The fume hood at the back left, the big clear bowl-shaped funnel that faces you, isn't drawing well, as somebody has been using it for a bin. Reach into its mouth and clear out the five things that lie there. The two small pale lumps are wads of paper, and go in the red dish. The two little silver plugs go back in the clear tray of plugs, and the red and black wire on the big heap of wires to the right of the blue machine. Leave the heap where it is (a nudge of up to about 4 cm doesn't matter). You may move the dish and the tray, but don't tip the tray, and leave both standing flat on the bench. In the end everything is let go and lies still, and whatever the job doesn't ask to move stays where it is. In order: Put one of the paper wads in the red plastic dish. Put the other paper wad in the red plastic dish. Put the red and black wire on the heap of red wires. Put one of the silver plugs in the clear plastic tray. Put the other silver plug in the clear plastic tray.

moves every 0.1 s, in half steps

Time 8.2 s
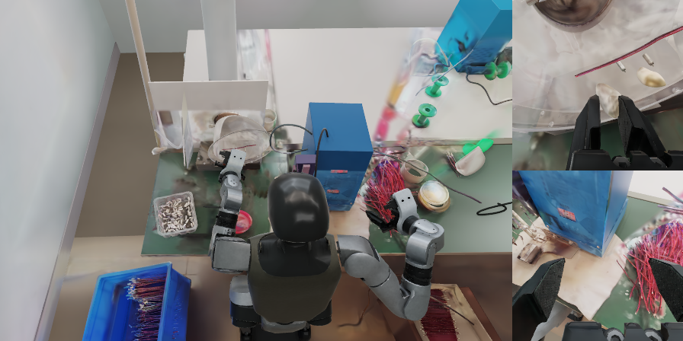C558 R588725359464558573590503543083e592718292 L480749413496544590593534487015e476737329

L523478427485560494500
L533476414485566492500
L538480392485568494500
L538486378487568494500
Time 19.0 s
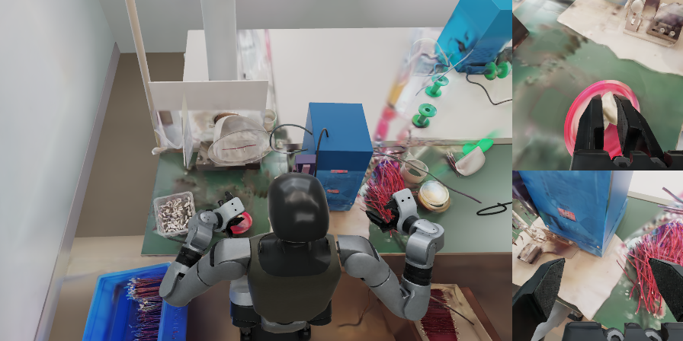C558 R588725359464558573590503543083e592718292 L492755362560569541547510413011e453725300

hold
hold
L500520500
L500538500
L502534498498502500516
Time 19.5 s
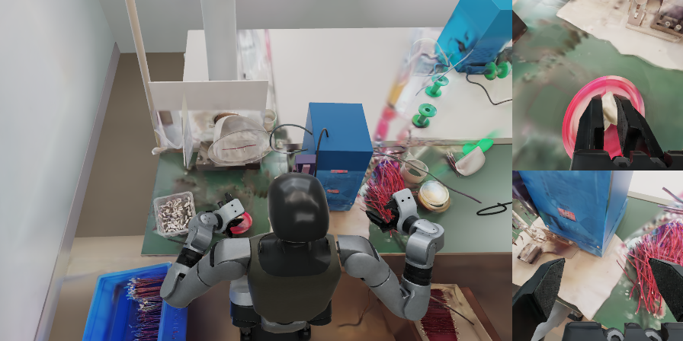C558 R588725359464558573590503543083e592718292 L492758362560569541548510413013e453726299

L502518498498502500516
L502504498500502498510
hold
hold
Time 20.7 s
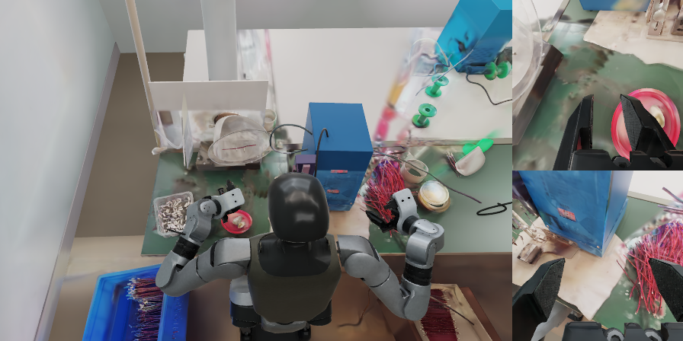C558 R588725359464558573590503543083e592718292 L489744374554566553537538415026e450723307

L463436614549500540500
L463452616546494541500
L466468608546490545500
L469480602546488547500
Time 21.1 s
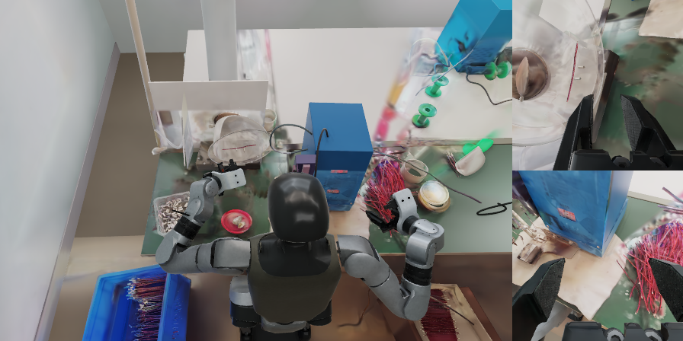C558 R588725359464558573590503543083e592718292 L484735394537558573525569432026e449720320

L473492585540488546500
L480496570536488542500
L488502551526492530500
L492502541519492521500
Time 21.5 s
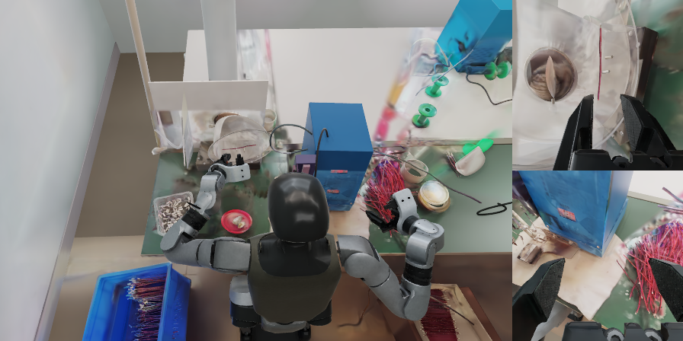C558 R588725359464558573590503543083e592718292 L481736405521550584511584447026e451720326

L494498525510496512500
L494494513507498507500
L493490509506498503500
L495486507
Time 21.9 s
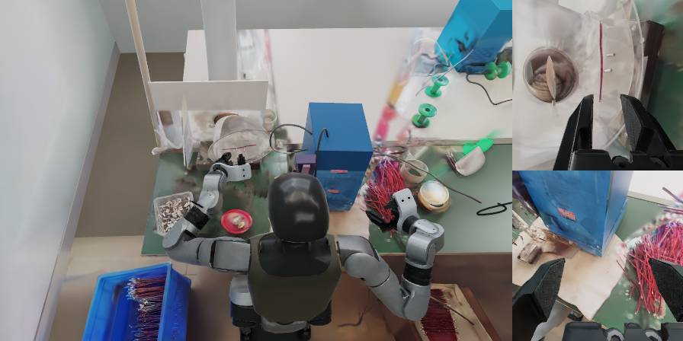C558 R588725359464558573590503543083e592718292 L481737407519549585509585448026e452721328

L495488507
L497488508
L497488506
L497492504
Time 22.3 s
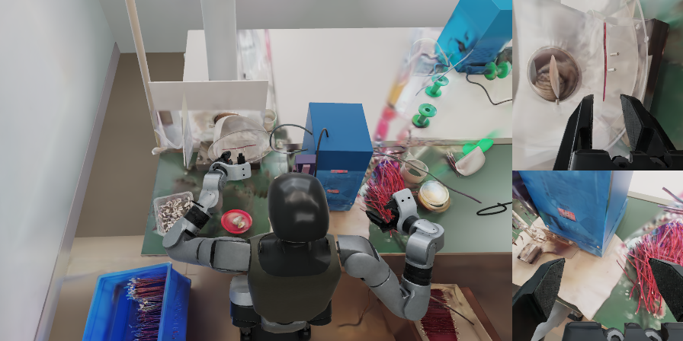C558 R588725359464558573590503543083e592718292 L481736407519548586509586450026e452721328

L498496502
L498496502
L500496502
hold
hold
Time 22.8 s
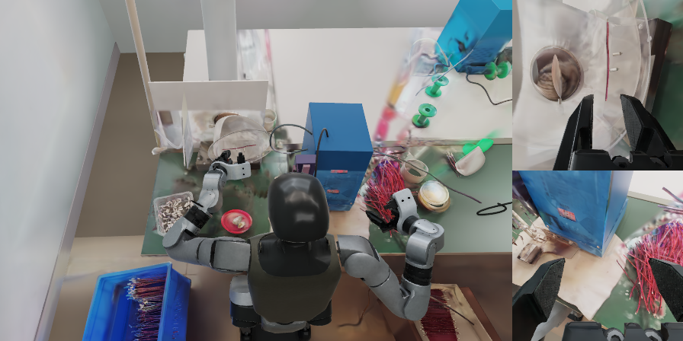C558 R588725359464558573590503543083e592718292 L481735407518547586509586450026e452721328

hold
hold
L501516518498500502489
L505528537498500502489
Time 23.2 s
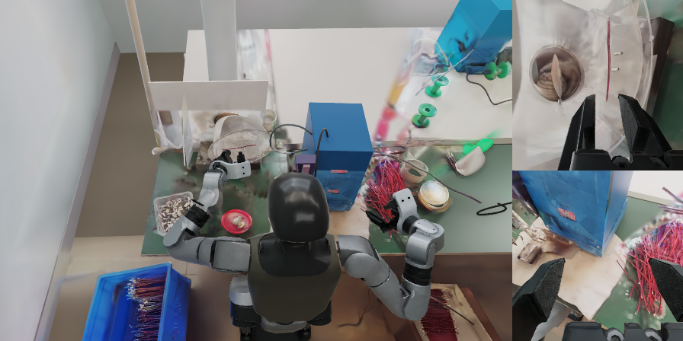C558 R588725359464558573590503543083e592718292 L481736410518547586509586451019e453721330

L508544558500502502494
L508556566
L508550556
L506540541
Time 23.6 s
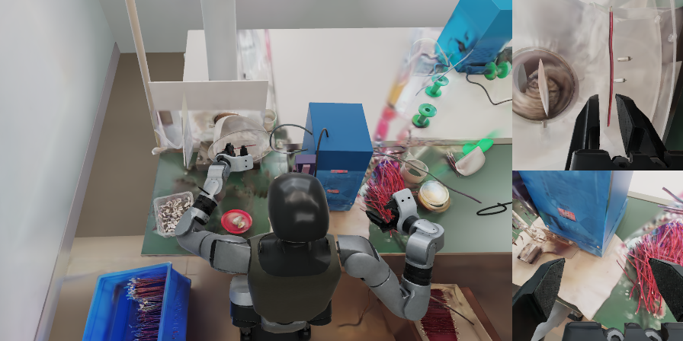C558 R588725359464558573590503543083e592718292 L482743420518547586509587451016e458722337

L503524523
L502512510498500502495
L504504503500502502484
L506500501500502500486
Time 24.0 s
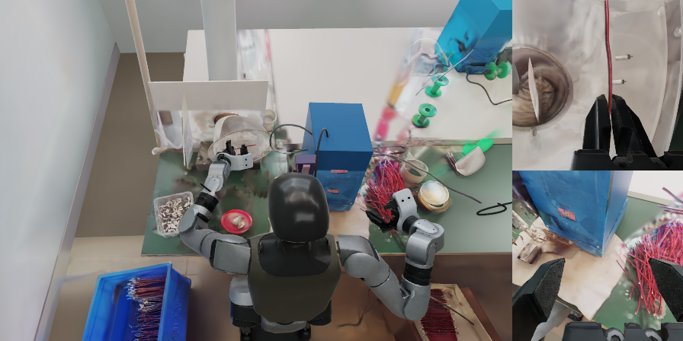C558 R588725359464558573590503543083e592718292 L482745422517548586508586450003e460722338

L506500501
L506498501
L506500499
L504500499
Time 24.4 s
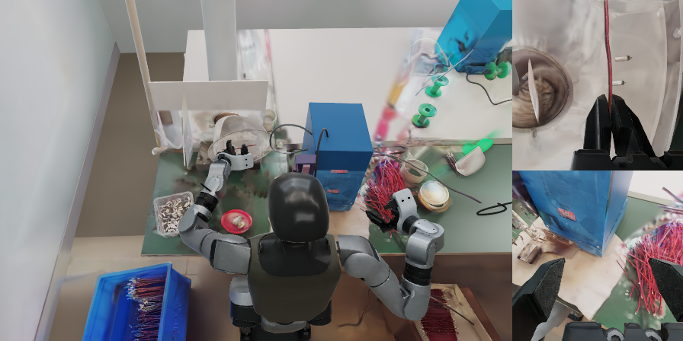C558 R588725359464558573590503543083e592718292 L483745422518548586507586450002e459722338

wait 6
L497488479
L494476459
L490446434
L487418421503502496499
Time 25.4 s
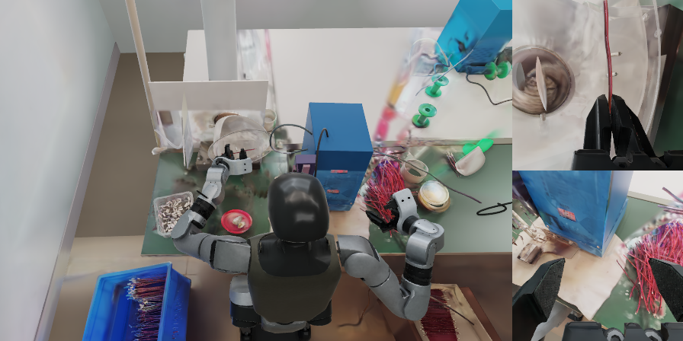C558 R588725359464558573590503543083e593718292 L481740414518549585507586449002e455721333

R508488511504498501460 L495398422504518476499
R515476522510498499460 L504390430503534456499
R522450530528492500461 L515380438500544445499
R524430532544488501480 L523366443501546441499
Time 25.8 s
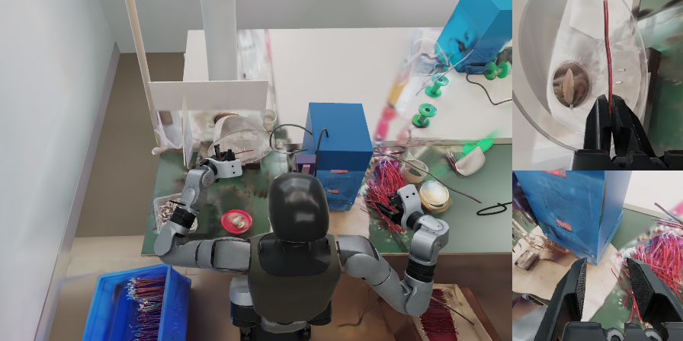C558 R590719362461550577589499546035e594718295 L482723402544542579517583446002e448716324

R526396532558484503492 L532358450496546443499
R524374530564482505500 L535358455492544444499
R512358528559480509500e527480549 L550360465488544448499
R498352526555478512500e531468553 L558370474483542451499
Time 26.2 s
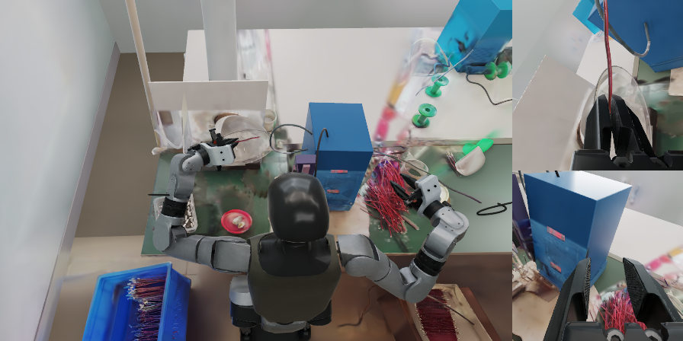C558 R593698369451519585584484552030e597718304 L491696395575524562526575439002e448712330

R480352527550480518500 L571382486477538452499
R470356528547482521500 L580396496472536455499
R449368533541482524500 L590408507470532459499
R434378539534482527500 L597416516467530463499
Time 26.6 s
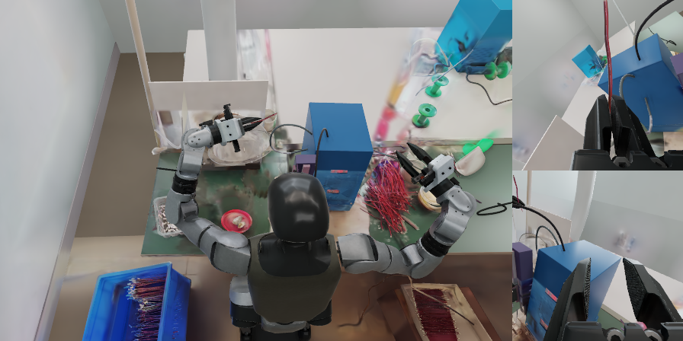C558 R587671374442486580581477554030e600713317 L508673394591506540529561426002e456704345

R414398546528484532500 L603426525465526464499
R401412552521486533500 L606428532465524466499
R384432560517488535500 L612436539465520466499
R377444569513490536500 L613440543465518466499
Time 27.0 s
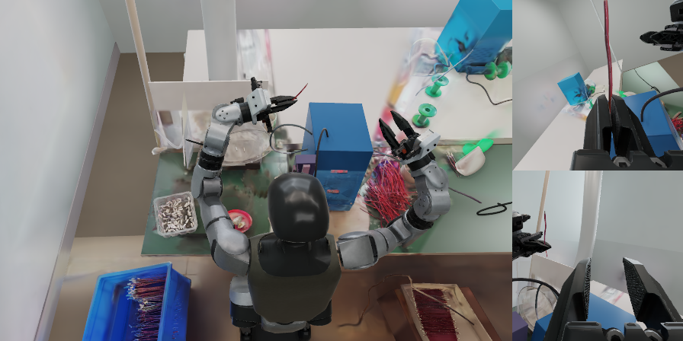C558 R572653384444459572582486556030e595712336 L529658397597490524526540412002e472695357

R380456571508496540500 L609452544463514466499
R389458568508502542500 L604458546463510466499
R417466552504502527500 L579472538475504478499
R443468540502504510500 L556480531489500490499
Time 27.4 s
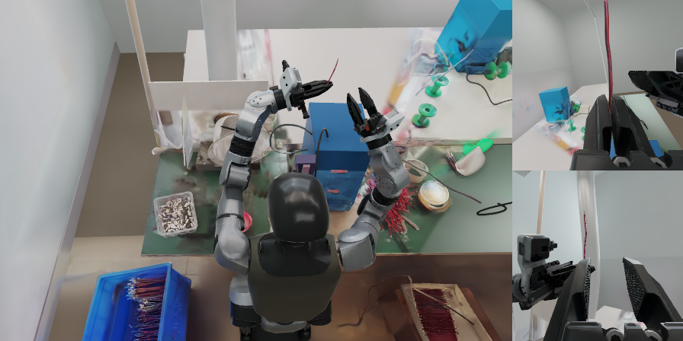C558 R555647395455445570583502556030e581714350 L548650403595477520524519405002e488688360

R470480524 L525492522
R482492513 L510502512
R490494502 L501504504
R492492497 L504502499
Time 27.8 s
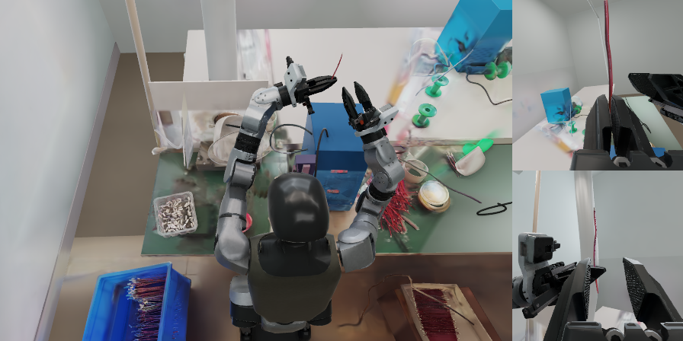C558 R553646397456445571584503555030e579712352 L550650405595477521525518405002e491686360

R492492497 L504502499
R492492497 L504502499
R492494497 L504502499
R496496499
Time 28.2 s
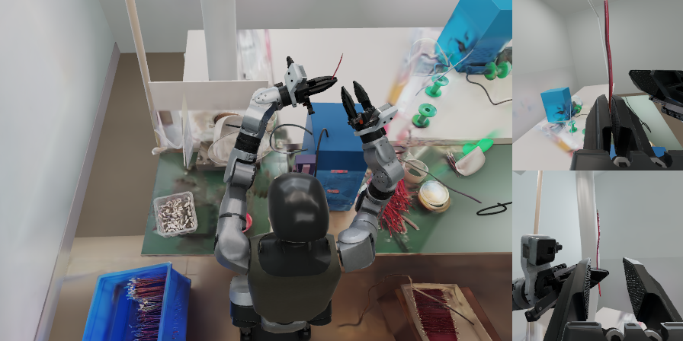C558 R552645397455445570583502555030e579712353 L550650405595477521525518405002e491686360

hold
hold
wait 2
R482488513497494508500
R465478529492488515500
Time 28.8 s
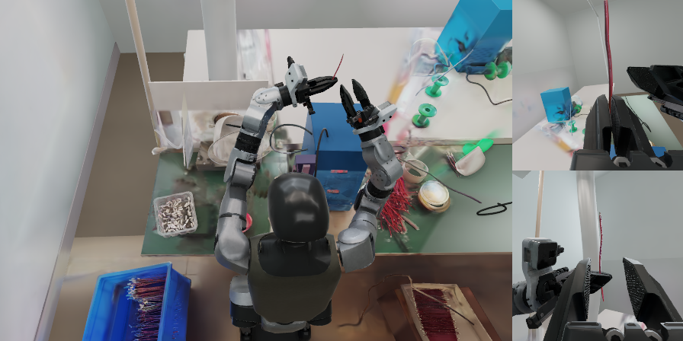C558 R550643398455444569582505557030e578711354 L550650405595477521525519405002e491685359

R462474539492490511500
R469480542493498503500
R484490528496502499470
R492498515498502500470
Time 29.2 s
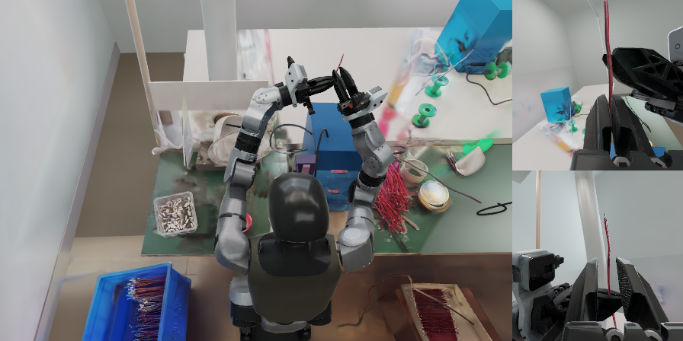C558 R545640404455444570580509559009e573706358 L550650405595477521525519405002e491685359

R499502504500500500484
hold
hold
hold
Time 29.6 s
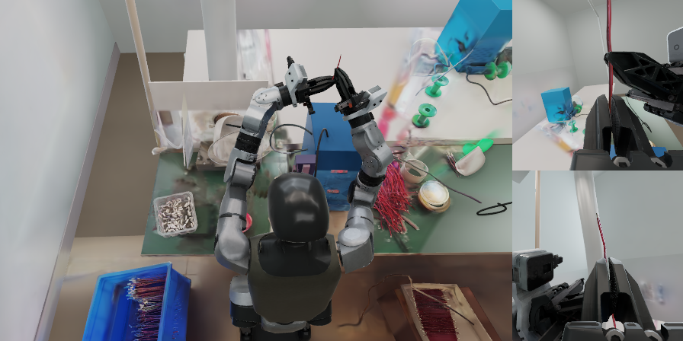C558 R545640404455444570580510559002e573707358 L550650405595477521525519405002e491685360

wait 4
L498500500500500500514
L498500500500500500512
L476508496498496502508
L455514493498494502500
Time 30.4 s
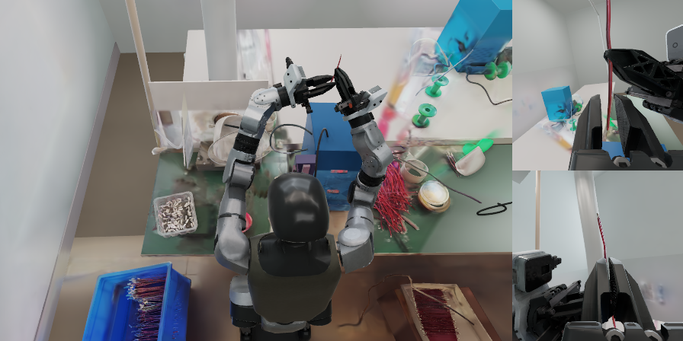C558 R545640404455444570580510559002e574707357 L548651405595479523527519405013e489688360

R521504493498502498499 L423532489497474506500
R545508484 L404542482495458509500
R577526475492504483499 L391558474494450511500
R598538466488506470499 L389568471494450511500
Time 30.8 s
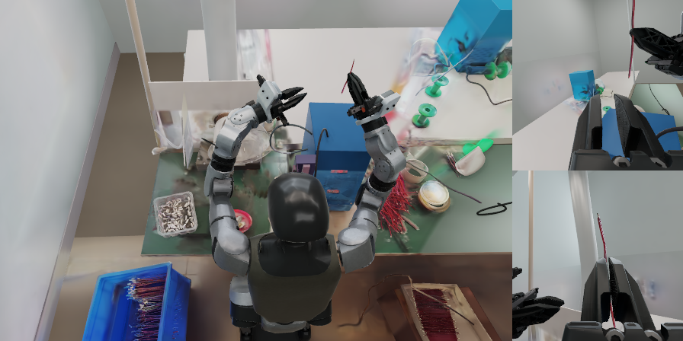C558 R556643402455450574583506555002e580707353 L529661404587486548549517415013e476701358

R612558468481510463499 L390584480493450509500
R614570470476510468499 L391590484493450507500
R613582476474512472499 L397598489493452507500
R612586478476514474499 L400602491493454505500
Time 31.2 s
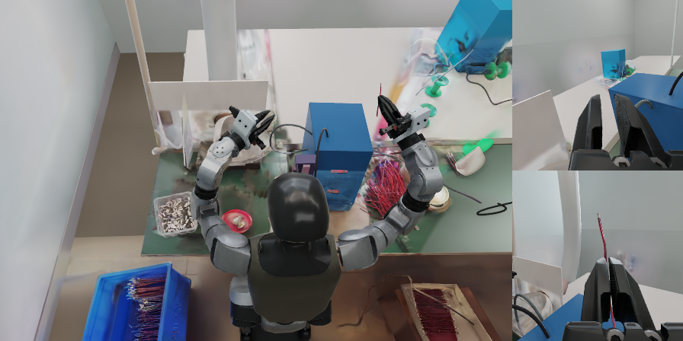C558 R577659398452473584587497549001e595707338 L510680401569495572571516432013e466716348

R610594482475518476499 L410610495493454505500
R604594483475520478499 L413614499493454505500
R595596486473520478499 L420616504495452505500
R591602489471520477499 L430618508495454503500
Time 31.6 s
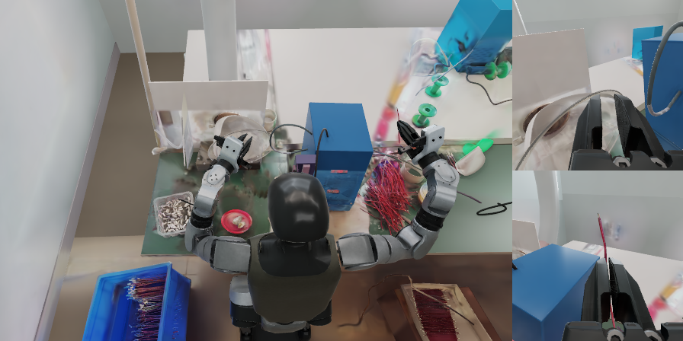C558 R595679396460497592592494540001e600710325 L496703401548503588587514452013e464730332

R584612492469520479499 L446624512493454505500
R578616495467520479499 L453630517493454505500
R567624498461520480499 L461638529487452506500
R561632501456520481499 L471644534485452506500
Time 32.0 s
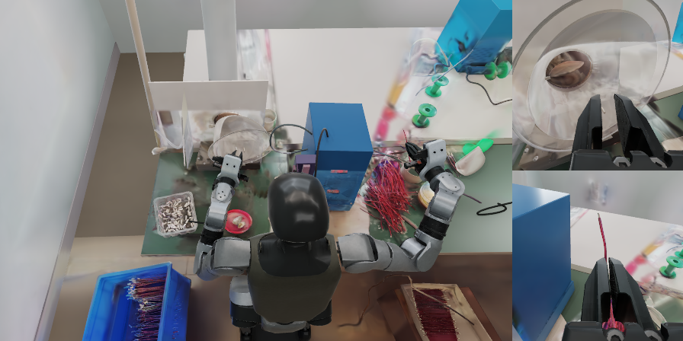C558 R608702395472523593595492530001e601711318 L489727404521510597597512477013e470738320

R552640502452520483499 L481632548481452507500
R548642503450520482499 L486626555477454507500
R542648502442520483499 L492590553483470508500
R538646502438520483499 L493562545489484506500
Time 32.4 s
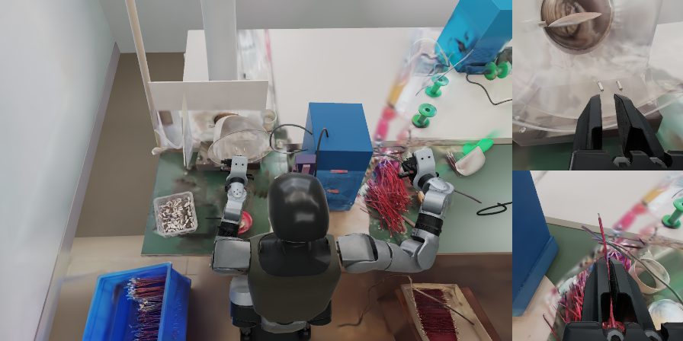C558 R614728396484554583597492523001e600711320 L487744414499521598599513498013e479740324

R533642499434520482499 L494534523495494505500
R529642494432520482499 L497520508
R526626490434516484499 L496510497
R524612485438514485499 L499506496
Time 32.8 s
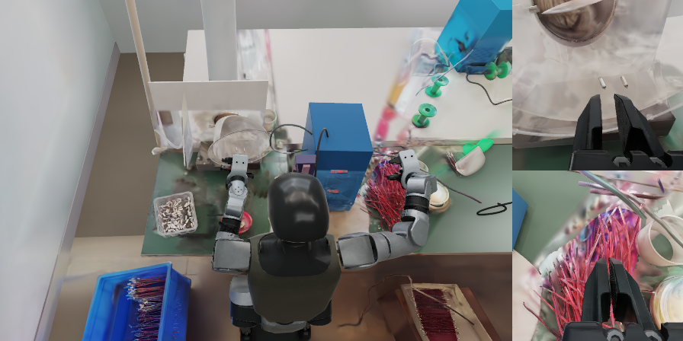C558 R616750399496581559598492518001e598710332 L487747416497522597599514500013e480739326

R521594479457510490499 L499504496
R522576477477508493499 L499502496
R516540486493504495524 L499504496
R510510499501502496524 L500502498
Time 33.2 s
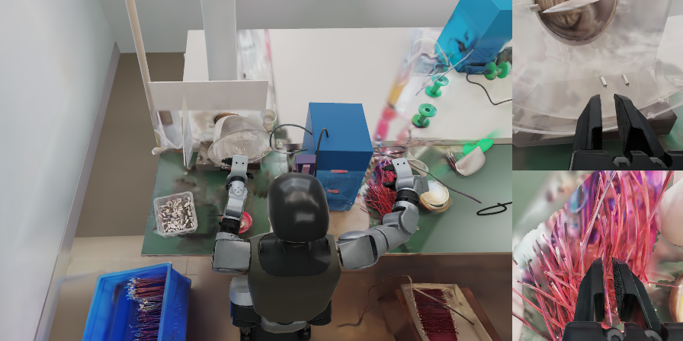C558 R618762395500589546598492516015e594711338 L487748416497522597599515500013e480740326

R508496503503500496516
R504494503
R504494503
R504494503
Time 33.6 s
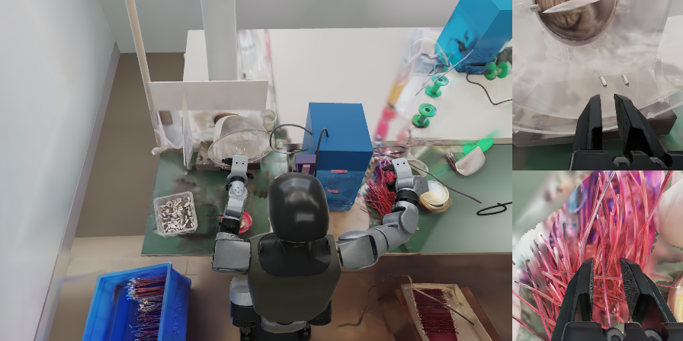C558 R618762395500589546598491517024e594711338 L487748416497522597599515500013e480740326

R504494503
R504496501
R504496501
R502496500
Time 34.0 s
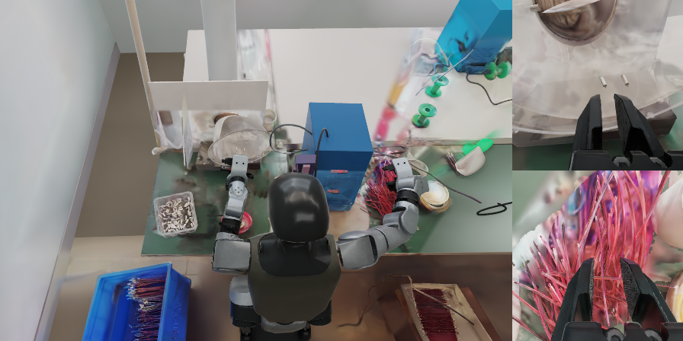C558 R618762396500588547598491516024e594711338 L487748416497522597599515500013e480740326

hold
hold
hold
hold
R501482496502500500500 L499498508500498500500
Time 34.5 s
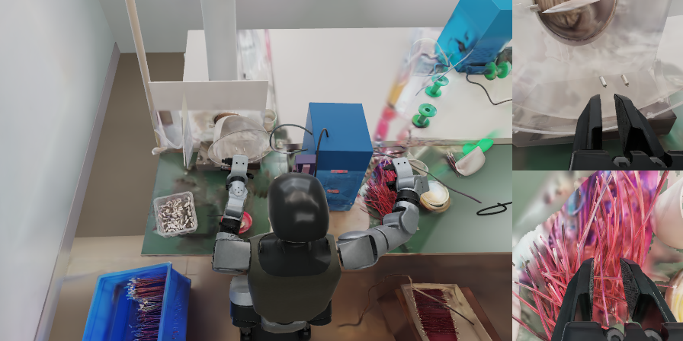C558 R619761395501588547598490516024e595710337 L487748416497522597599515500013e480739326

R501462494506500501500 L497494518500496500500
R497426493520500501500 L496496530498494498500
R491402495534500503500 L491500535498492498500
R486386496538500504500 L491510531498492500500
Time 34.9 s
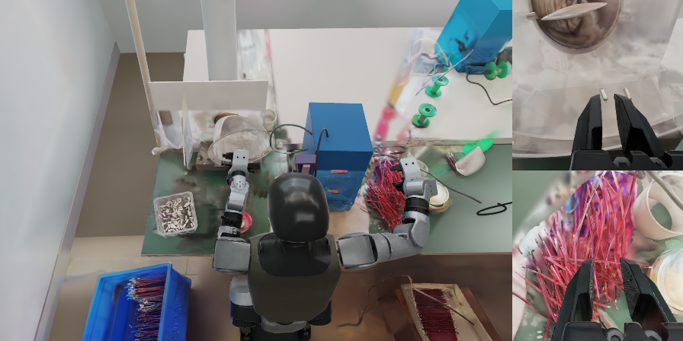C558 R620751392503584554598487514024e599709329 L487746421494522597599514503013e482738330

R486378502540498504500 L490516525498492500500
R490400501532500505500 L491518517
R494424499524500504500 L494514511
R496456501516500502500 L493506507499502508500
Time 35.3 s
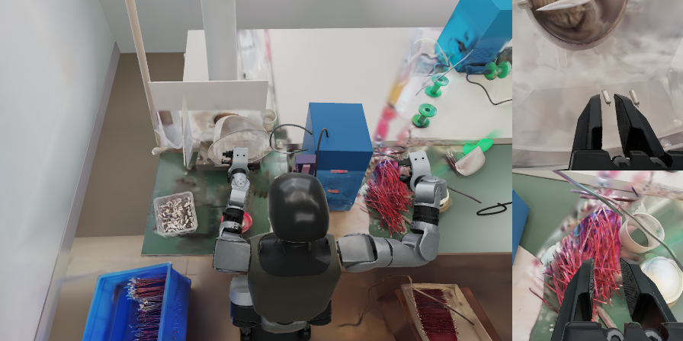C558 R619736391502574567598486512024e602707322 L486748424491522597599514505013e482737333

R498478502508500501500 L490504502498504516500
R498492502 L488502500494504523500
L484502500494504525500
L486502500495502518500
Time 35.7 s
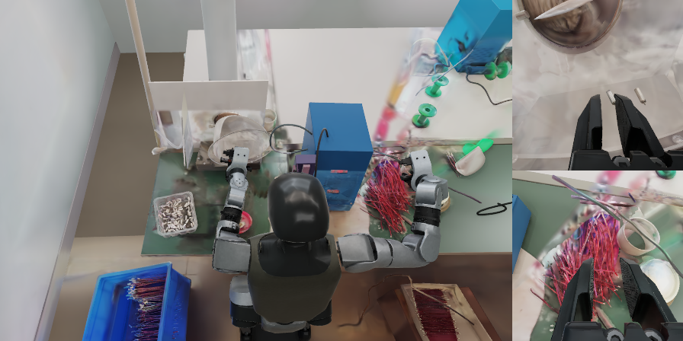C558 R619734391502573569598486512024e602707321 L484748424492523597597526502013e481736333

L490502501497500510500
L492502501497498504487
L492502501497498504487
L496502501
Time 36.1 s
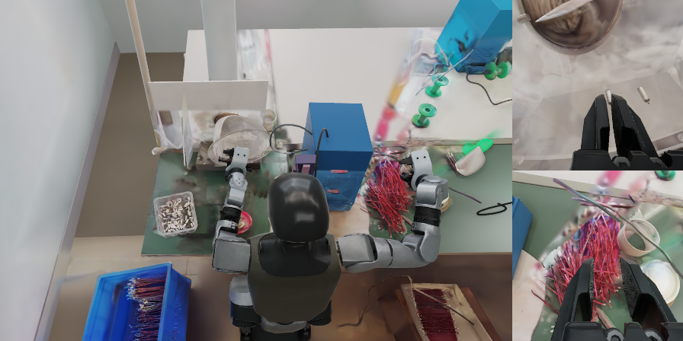C558 R619734391502572569598486512024e602707321 L484748424492523597596528501004e480736334

L496502501
L494502501
L496502499
L496502499
L496502499
L496502499
L496502499
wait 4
L493494479494500499496
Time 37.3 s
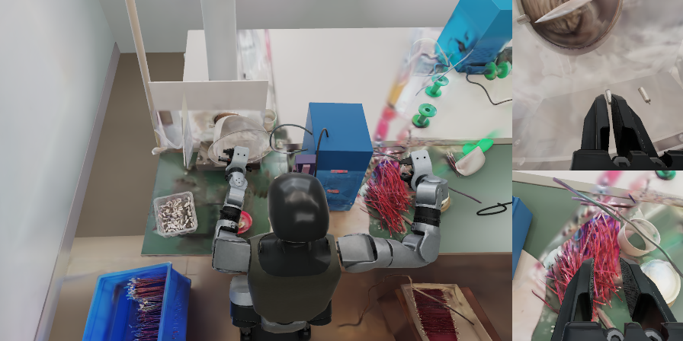C558 R619734391502572569598486511024e602707321 L483748424491524597596529501004e479736333

L488488460490502499496
L470486427480506497496
L459486407475508494496
L443488392473510492497
